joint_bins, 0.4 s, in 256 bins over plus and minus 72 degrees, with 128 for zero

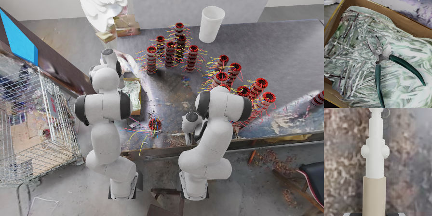R joints -11 20 -1 -160 -88 180 27, 283 -200 23, 0 0 -100, 100 8 0, 19. L joints -20 18 28 -113 -11 129 118, 599 293 234, -1 0 -100, -87 -50 1, 37. Camera -159 -18 1218, 48 0 -88, 0 -100 0

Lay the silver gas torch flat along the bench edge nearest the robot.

125 130 131 130 122 127 134 0 128 128 128 128 128 128 128 118
